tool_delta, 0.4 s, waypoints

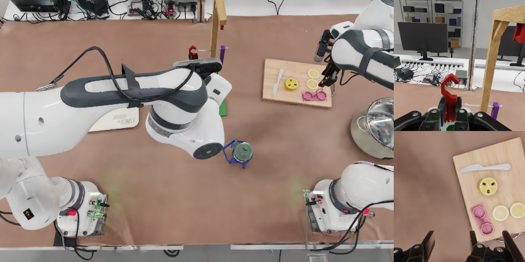R 481 778 509, -1 100 0, 39 0 92, 50. L -16 604 472, -11 28 95, 99 -2 12, 14. Camera 1045, -1 93 36, 100 1 0

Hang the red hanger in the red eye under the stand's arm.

R500500500500500500499 L561539514496506504486
